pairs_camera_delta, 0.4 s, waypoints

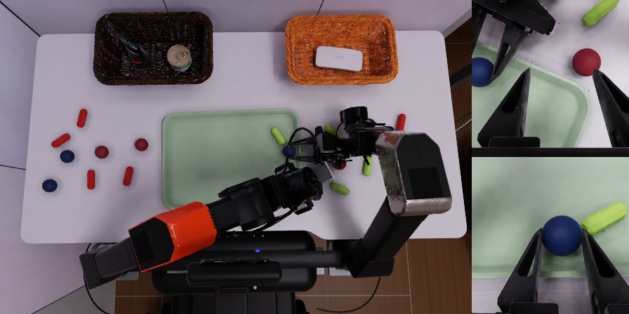R 152 -16 857, -96 4 28, 0 -99 14, 34. L 176 63 794, 58 -14 80, 42 90 -15, 55. Camera 874, 0 -15 -99

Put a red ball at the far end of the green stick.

R: rotation rx=+0.1 ry=+0.0 rz=+0.0 grip=-34 | L: position x=+34 y=+30 z=+17 rotation rx=+1.0 ry=+1.2 rz=+1.3 grip=-1
